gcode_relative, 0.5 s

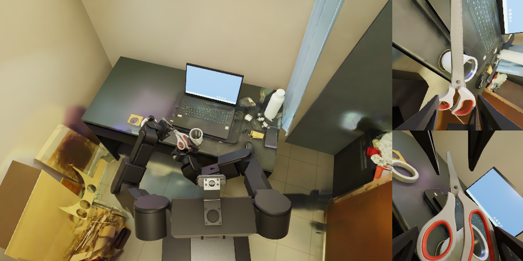R 429 119 148, 97 23 -12, 25 -72 65, 93. L 483 183 194, 33 -59 -73, 40 -62 68, 45. Camera -118 44 1298, 48 0 -88, -2 -100 -1

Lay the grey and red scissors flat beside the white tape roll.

T1 G91 G1 X0.0 Y0.0 Z0.0 A0.0 B0.0 C0.0 S52.4
T2 G91 G1 X17.4 Y-12.9 Z-23.6 A0.4 B-0.6 C0.1 S45.3
